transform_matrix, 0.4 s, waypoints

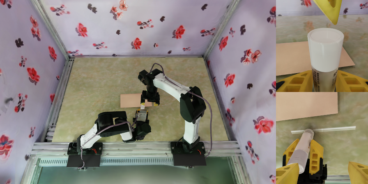R 247 -80 111, -17 6 -98, -7 -100 -5, 60. L 231 -39 42, 98 -14 -15, -14 -99 1, 25. Camera -175 -1 960, 51 -1 -86, -1 -100 0
right matrix: 0.982 -0.071 -0.173 0.247 -0.062 -0.996 0.058 -0.080 -0.177 -0.047 -0.983 0.111; gripper: 0.060
left matrix: 0.149 -0.138 0.979 0.231 -0.006 -0.990 -0.139 -0.039 0.989 0.015 -0.148 0.042; gripper: 0.025

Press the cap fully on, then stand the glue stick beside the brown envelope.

right matrix: 0.981 -0.057 -0.187 0.230 -0.059 -0.998 -0.001 -0.153 -0.187 0.012 -0.982 0.132
left matrix: 0.130 -0.058 0.990 0.235 0.004 -0.998 -0.059 -0.021 0.992 0.012 -0.129 0.077; gripper: 0.000
